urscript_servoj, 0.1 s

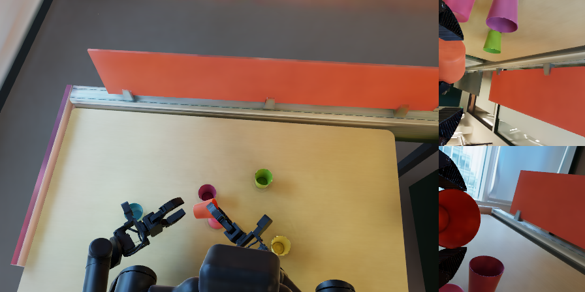R joints 12 -20 41 -102 -78 -2 3, 353 76 193, 72 66 -20, 4 -33 -94, 76. L joints 20 29 11 -89 103 59 -19, 347 186 213, 62 -77 -12, 18 -1 98, 88. Camera 16 43 1495, 41 2 -91, 7 -100 1
servoj([0.2155, -0.3478, 0.7210, -1.7725, -1.3610, -0.0427, 0.0460]) # right
rq_move(71) # right
servoj([0.3403, 0.5017, 0.1846, -1.5610, 1.8062, 1.0245, -0.3320]) # left
rq_move(41) # left

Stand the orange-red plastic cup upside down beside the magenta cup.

servoj([0.2459, -0.3228, 0.6938, -1.7784, -1.4343, -0.0535, 0.0674]) # right
rq_move(103) # right
servoj([0.3627, 0.4638, 0.1898, -1.5990, 1.8131, 0.9930, -0.2979]) # left
rq_move(55) # left
